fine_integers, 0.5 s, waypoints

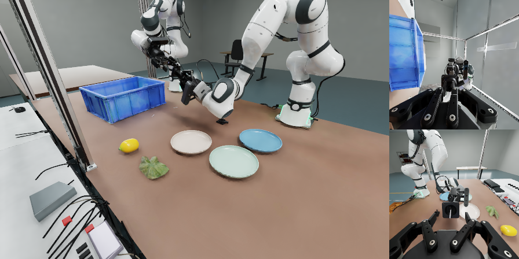R 446 -44 314, -2 89 -45, 100 2 0, 83. L 448 6 297, -2 -92 40, 2 40 92, 18. Camera 1082 696 479, -64 -59 -49, -67 74 0
44569,-4392,31351,-15283,-15597,-9395,8256,44807,581,29685,11641,-27,-257,1769

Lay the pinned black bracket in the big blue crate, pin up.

45303,-2238,31372,-14992,-15356,-9642,8224,45569,336,30111,11341,110,89,0
